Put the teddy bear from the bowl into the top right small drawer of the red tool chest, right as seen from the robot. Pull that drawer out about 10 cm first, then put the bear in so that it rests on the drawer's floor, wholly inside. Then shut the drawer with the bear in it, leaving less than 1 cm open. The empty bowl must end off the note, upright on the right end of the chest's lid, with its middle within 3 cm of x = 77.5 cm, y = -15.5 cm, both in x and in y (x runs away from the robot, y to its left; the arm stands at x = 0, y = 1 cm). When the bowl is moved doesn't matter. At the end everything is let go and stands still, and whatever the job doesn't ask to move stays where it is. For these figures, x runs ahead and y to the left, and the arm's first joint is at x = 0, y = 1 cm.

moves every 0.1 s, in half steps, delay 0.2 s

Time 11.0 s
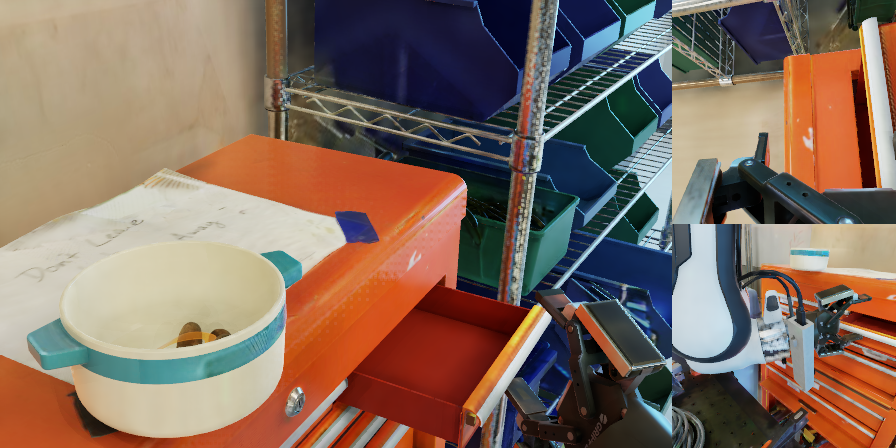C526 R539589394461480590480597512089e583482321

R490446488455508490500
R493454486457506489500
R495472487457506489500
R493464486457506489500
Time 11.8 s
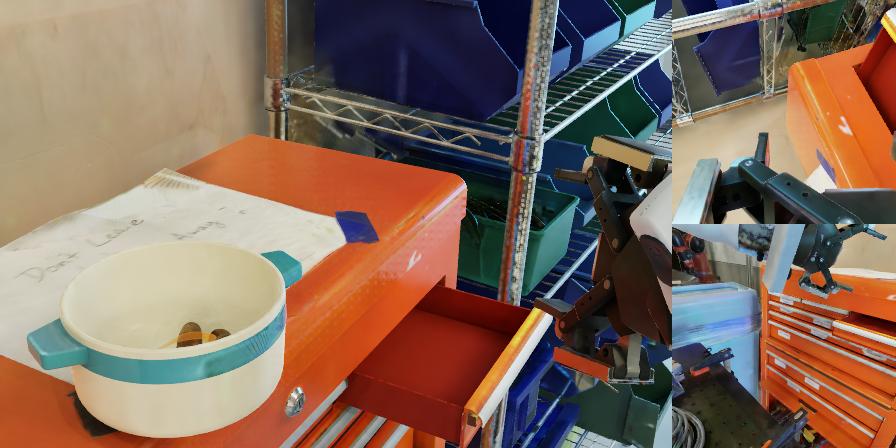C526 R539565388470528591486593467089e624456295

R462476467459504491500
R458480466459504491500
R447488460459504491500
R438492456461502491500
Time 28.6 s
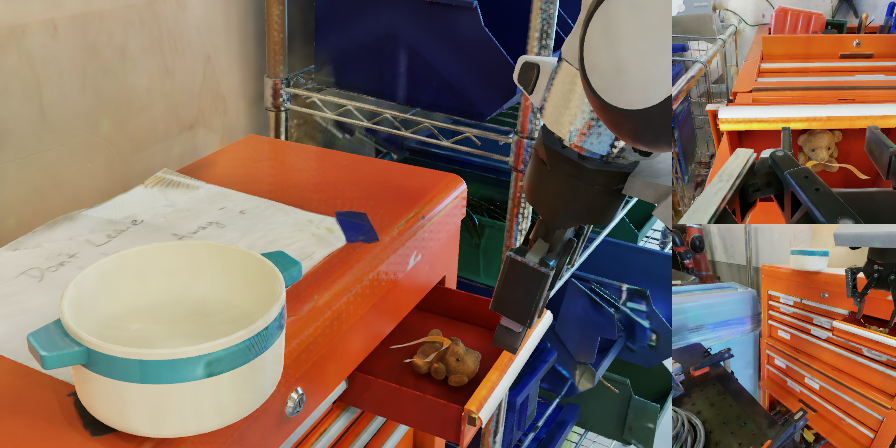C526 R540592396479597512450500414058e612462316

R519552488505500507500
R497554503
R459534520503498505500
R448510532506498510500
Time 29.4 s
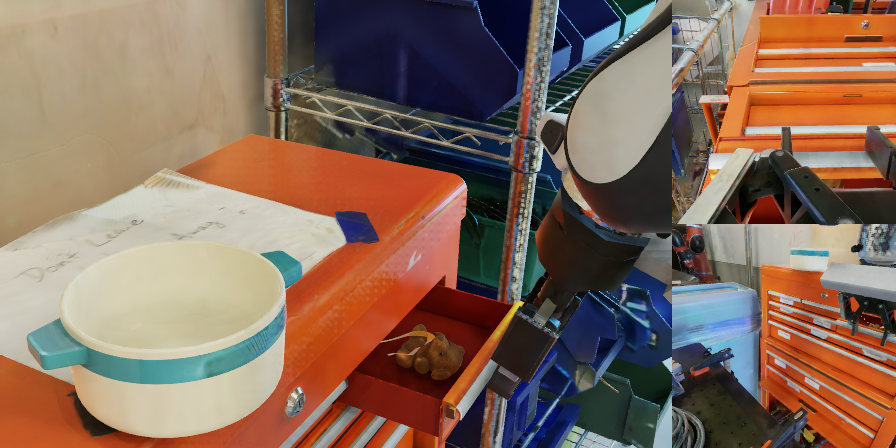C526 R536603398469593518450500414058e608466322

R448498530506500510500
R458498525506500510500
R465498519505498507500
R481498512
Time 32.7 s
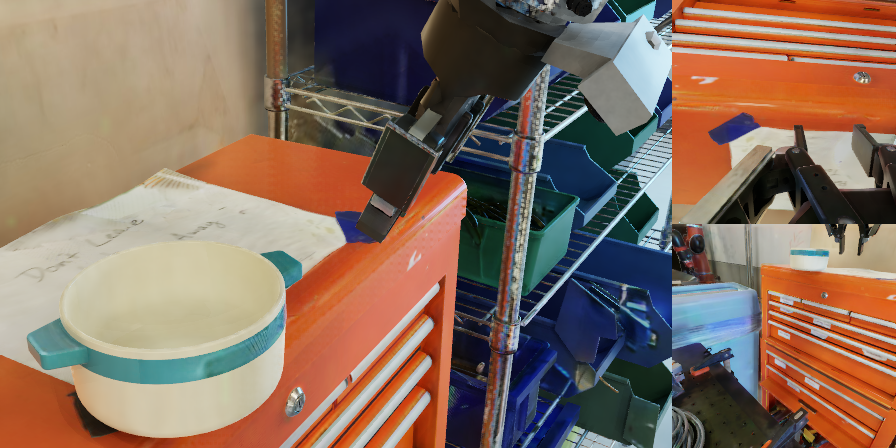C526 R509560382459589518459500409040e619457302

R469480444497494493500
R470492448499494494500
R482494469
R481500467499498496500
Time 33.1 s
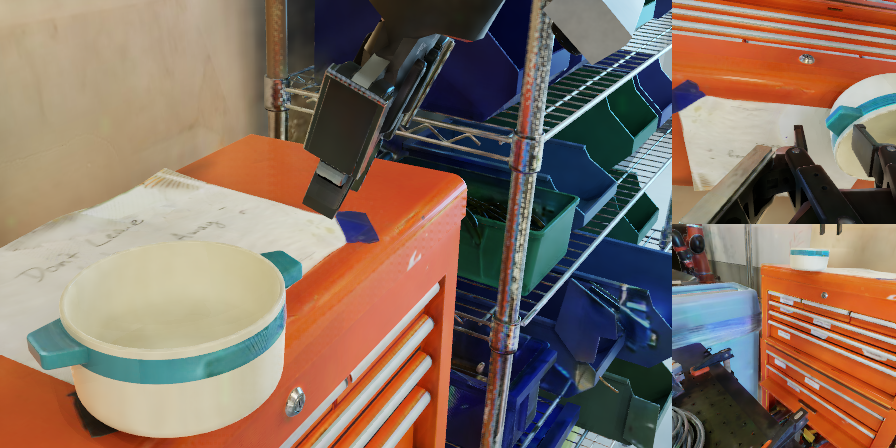C526 R500550367462591514465500406040e620456297

R476508458499496496500
R460506438497494495500
R477504464
R483504474499498496500
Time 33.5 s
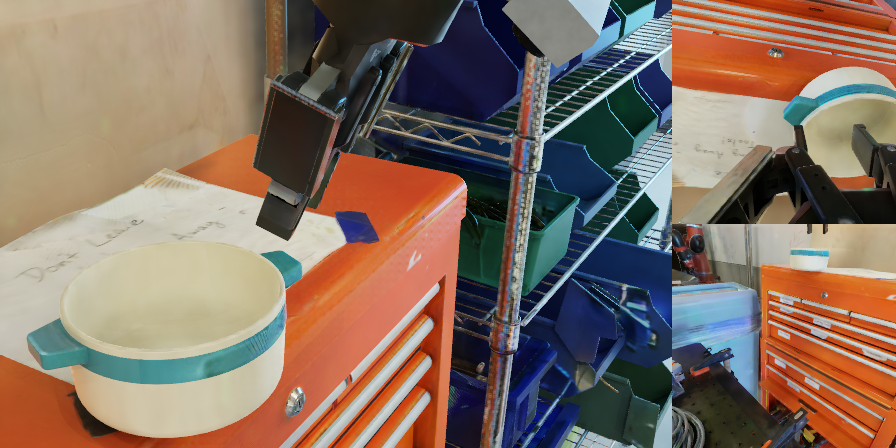C526 R493549357463592512468500405040e619457297

R474506459501496496500
R464506441499494494500
R479504465
R484508488
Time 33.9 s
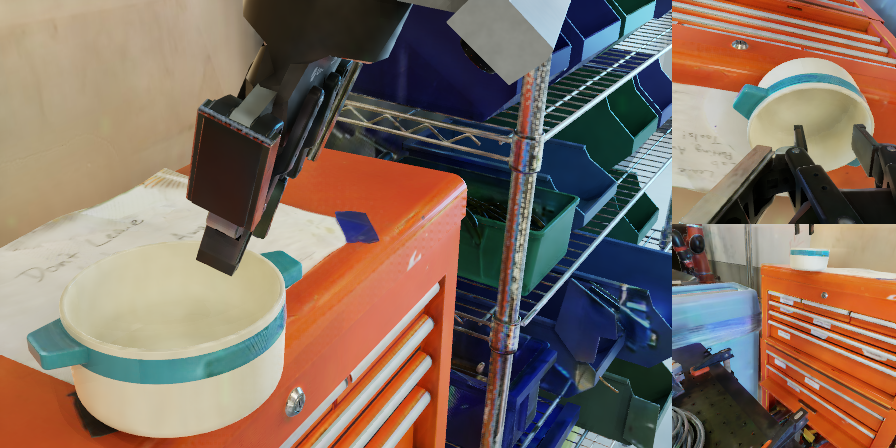C526 R487549348465593510472499404040e616457298

R480514487500498498500
R477516483
R482510490
R489506494
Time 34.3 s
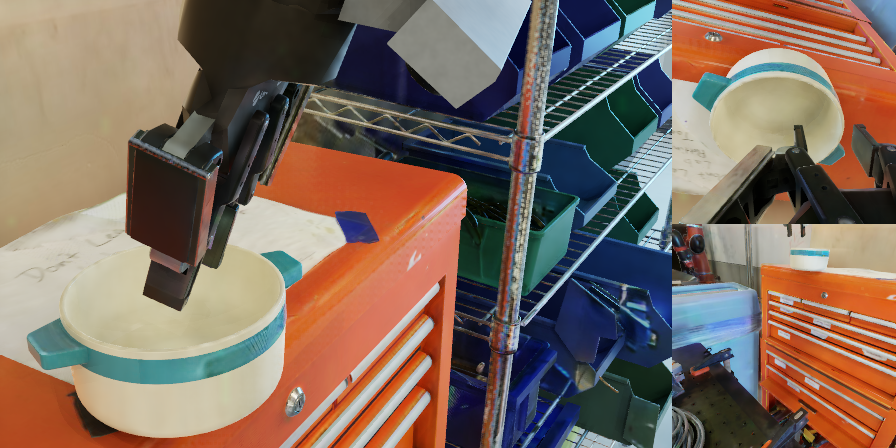C526 R482550343466594509473499404040e613458299

R490508490
R492508492500498498500
R493508496
R493506496
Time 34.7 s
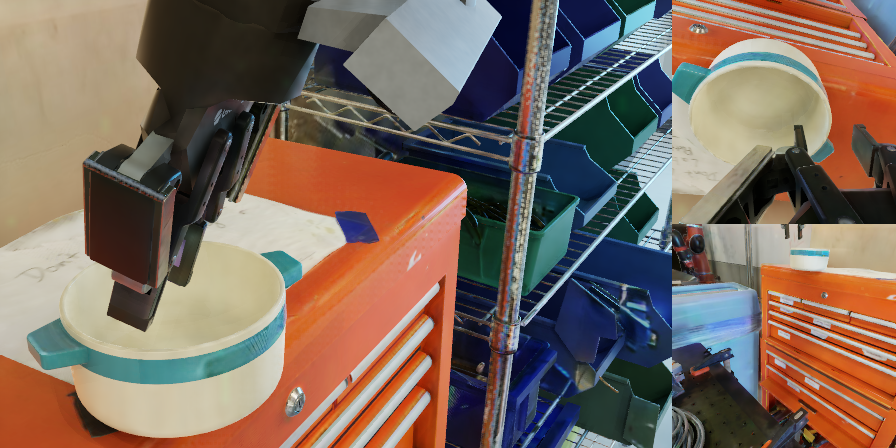C526 R478552341466594509474499404040e610459300

R495508495
R499506496
R502504500
R504502501
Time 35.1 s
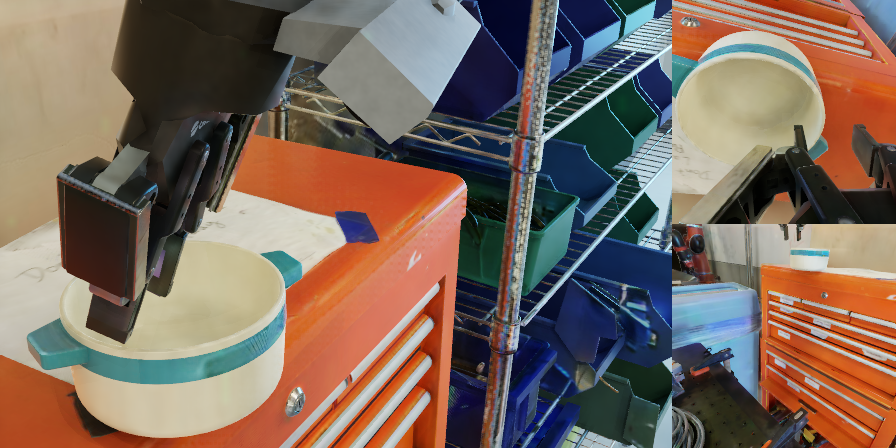C526 R476553340466594508474499403040e608460301

R506502501
R506504501
R506504501
R504502501
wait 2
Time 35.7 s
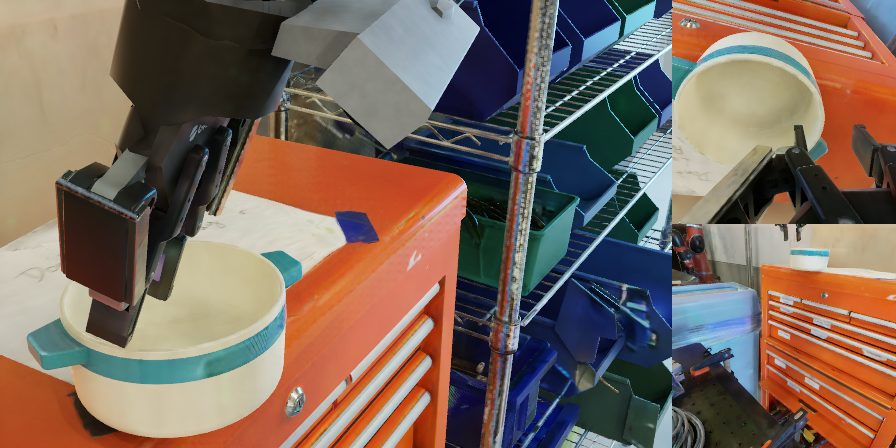C526 R476553340467594508474500403040e608460301

R498518502
R495530503
R489536504
R491518502
R494512501
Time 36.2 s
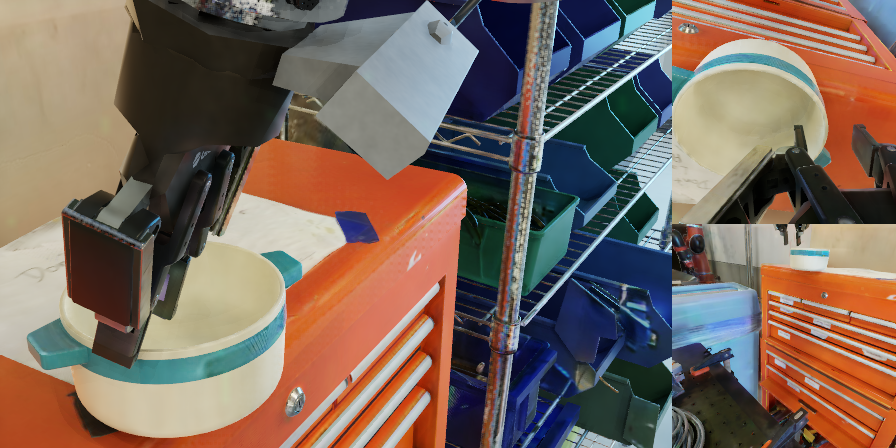C526 R476557340467594508474500403040e607460302

R494512499
R494518501
R494516501
R494514501
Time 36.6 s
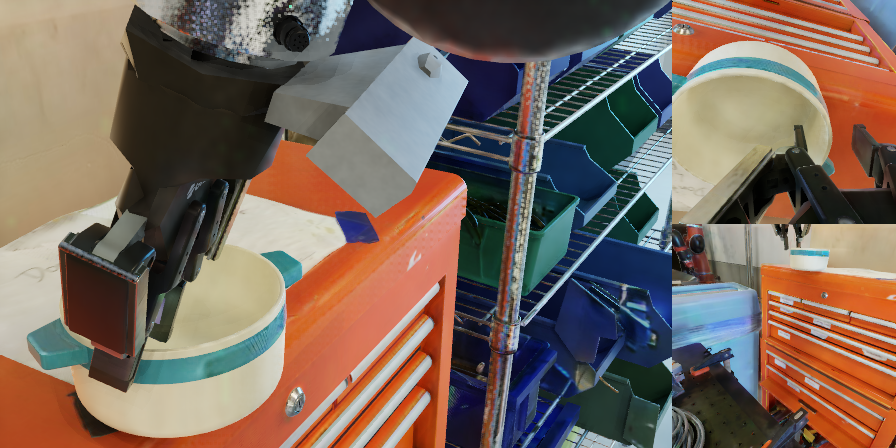C526 R475560340467594508474500403040e605461303

R494514501
R494514501
R496508501
hold
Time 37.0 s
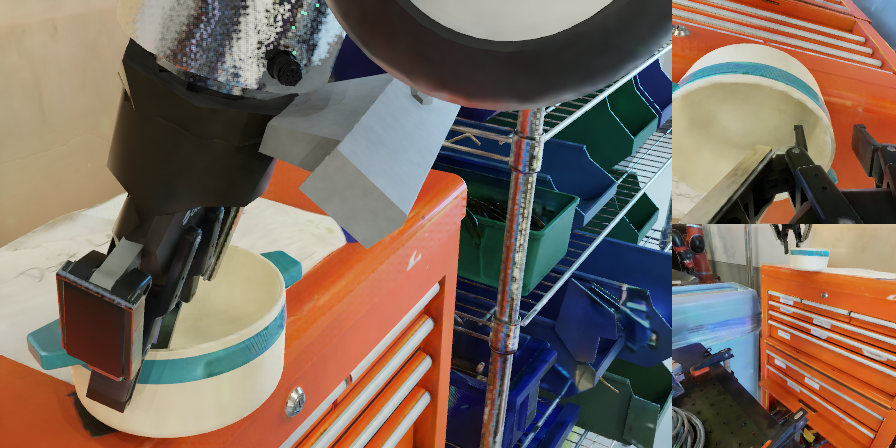C526 R475563340467594508474500403040e604462304

hold
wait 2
R498500500500500500460
R498500500500500500460
R498500500500500500463
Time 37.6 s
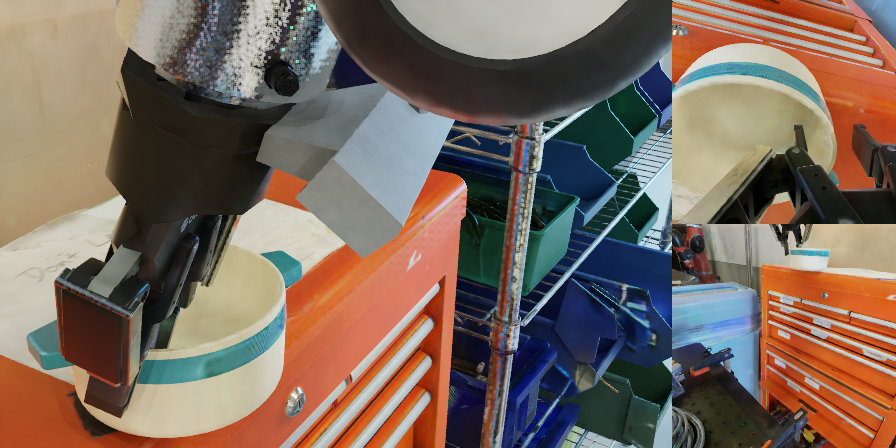C526 R474564340467594509474500403040e603462304

R500500500500500500473
R500500500500500500483
R500500500500500500493
R500500500500500500493
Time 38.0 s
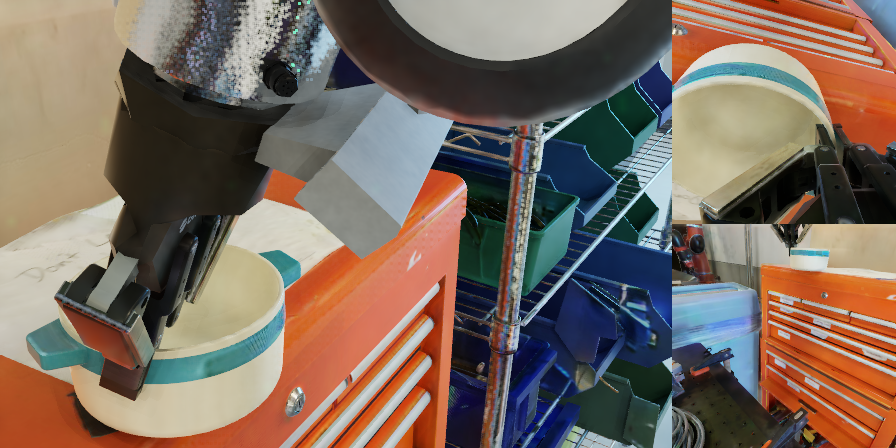C526 R474564340467594509474500403007e603462304

R500500500500500500493
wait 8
R502472511500502500493
R504442521500504500493
R511448545498508498493
R513480560498510498493
R509506570498512500493
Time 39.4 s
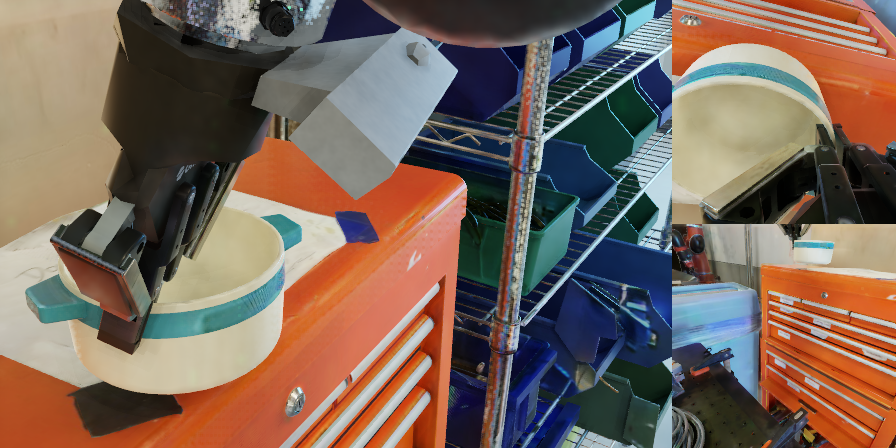C526 R475557344467594510471500404007e605462304

R505504569500512500493
R508494565500512500493
R512496566500512500493
R512500568500512500493
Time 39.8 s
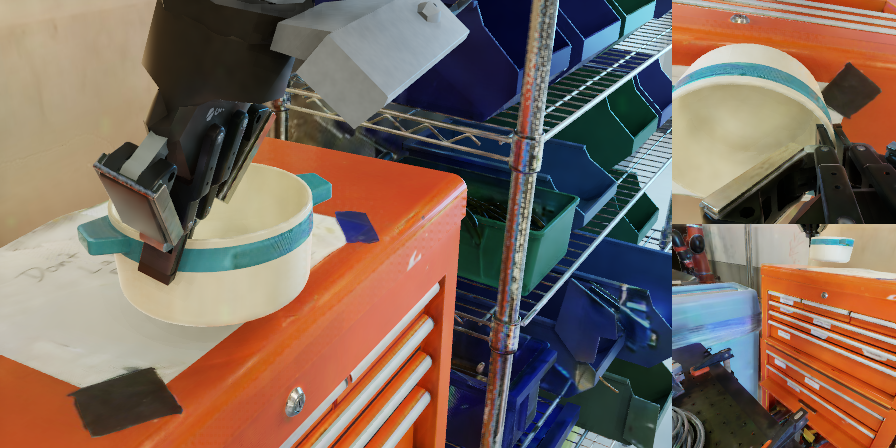C526 R477556358468594512463499407007e604463307

R510498568500512500493
R508498565500512500493
R510498568500512500493
R510500568500512498493
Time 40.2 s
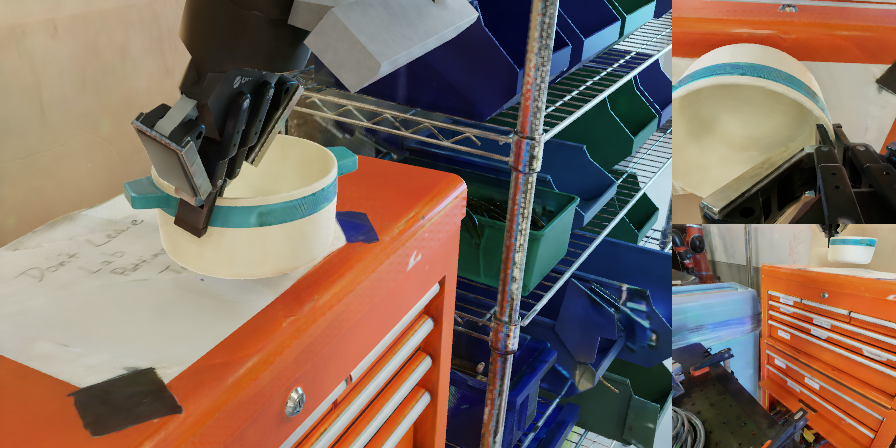C526 R479556373469594515454499411007e603464311

R510498568500512498493
R508496567498512500493
R510498568498512500493
R510498568500512500493
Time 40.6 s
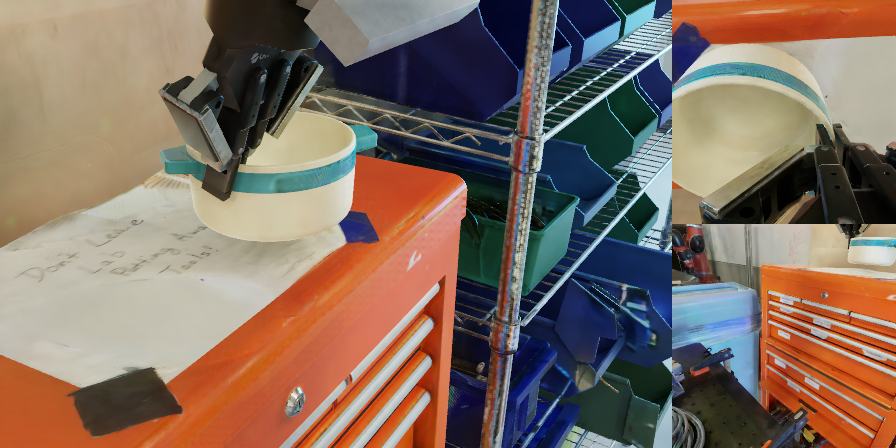C526 R482556388471594518446500416007e600467316

R508498565500512500493
R510498566500512500493
R510498568498512500493
R507498569500512500493
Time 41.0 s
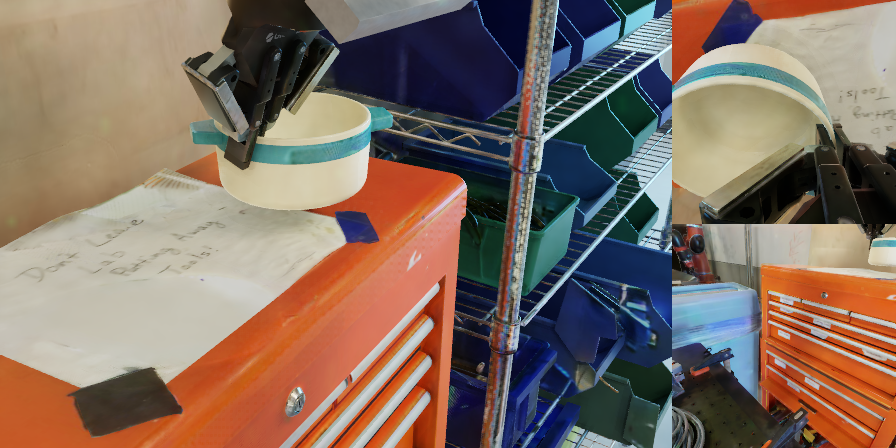C526 R484556402473594521438500422007e598471321

R508498567500512500493
R509498561500512500493
R506498536498506500493
R502506527498504500493
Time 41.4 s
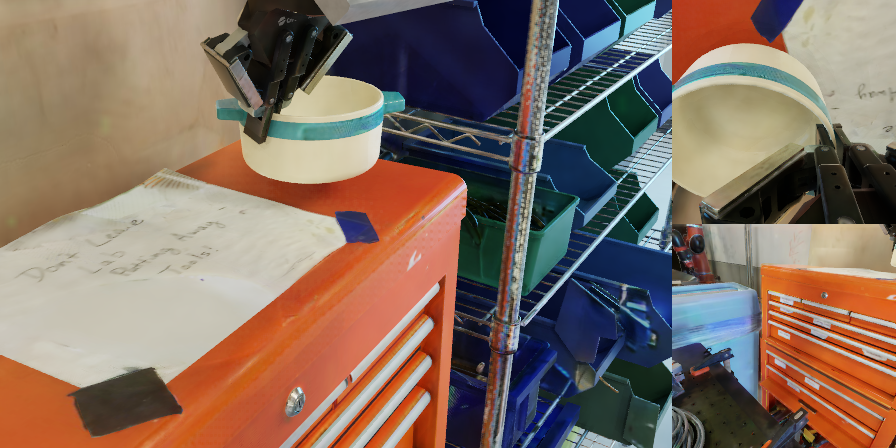C526 R486556415475594523432500427007e595475326

R503512525498504500493
R504516529500506500493
R503512523
R500502510
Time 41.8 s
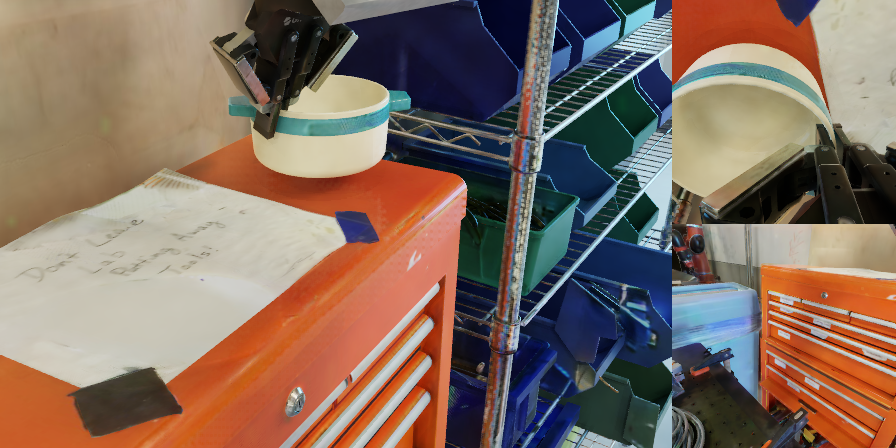C526 R487558423476594524428500431007e593479330

R501504504
R502510500
R500516500
R500514502
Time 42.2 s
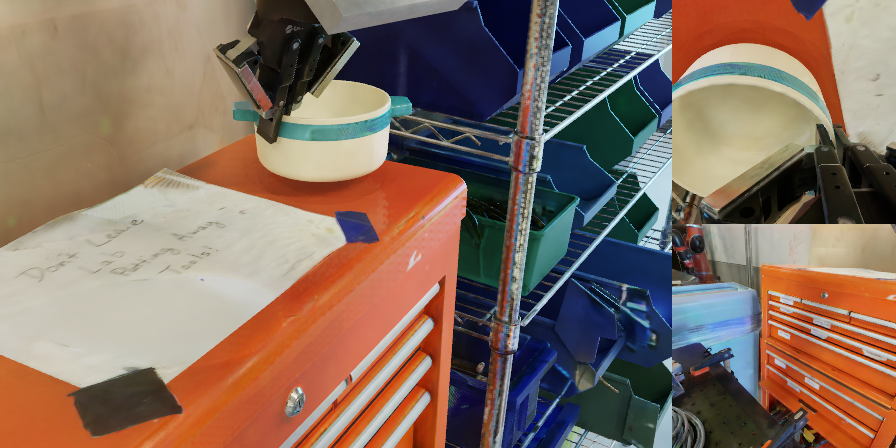C526 R487560425477594524427500432007e592480331

R502512502
R502510500
R500506500
R502504500
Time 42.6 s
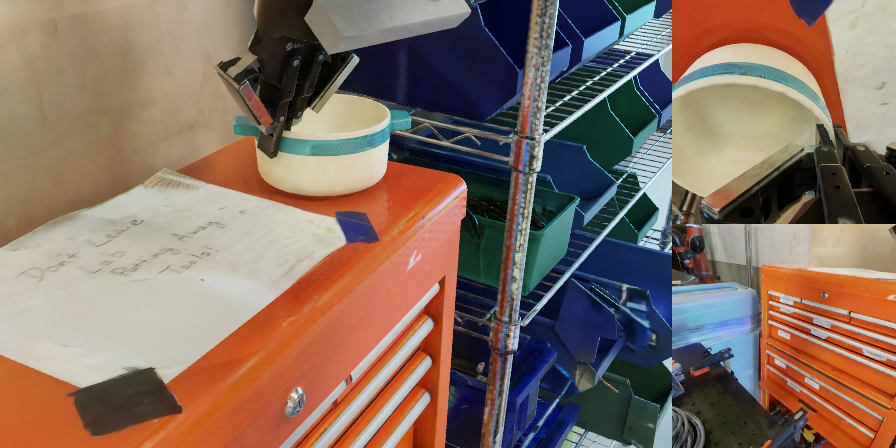C526 R487563426477594524427500431007e592481332

R502504500
R502504500
R502504500
R502504500
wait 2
R502504500500502500538
R502504500500502500538
R500504500500500500536
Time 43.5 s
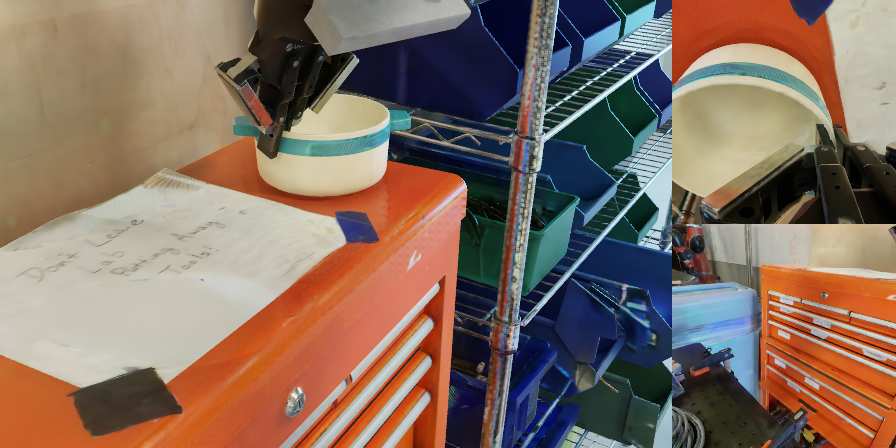C526 R487563426477594525427500432008e592481332

R498496500500500500526
R500496498498500500517
R500498498498500500507
hold
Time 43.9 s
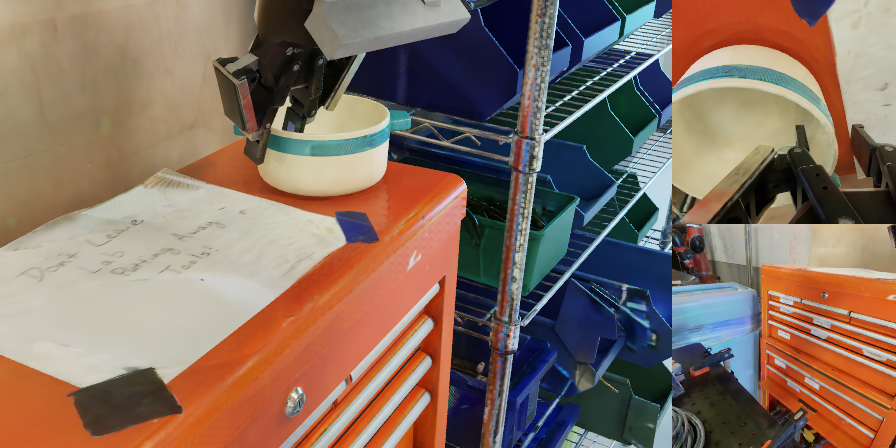C526 R487564426477594525427500432042e591481332

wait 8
R510464492
R518428482
R526404473
R524410473
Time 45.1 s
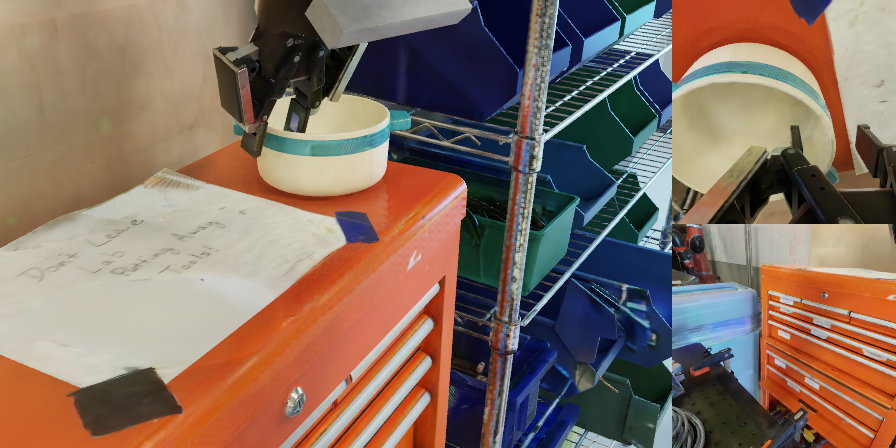C526 R487562426476594524427499432045e592481332

R513460487
R505496497
R500512502
R497502503
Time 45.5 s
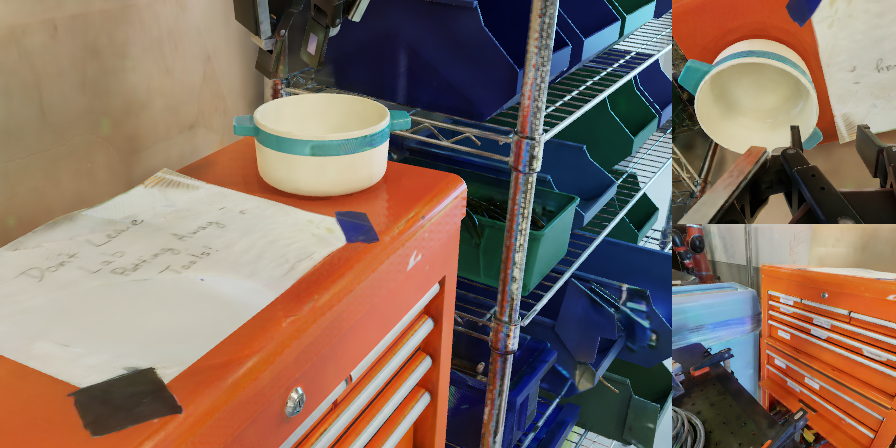C526 R492544421477594524427499432045e597473326

R500496500
hold
hold
hold
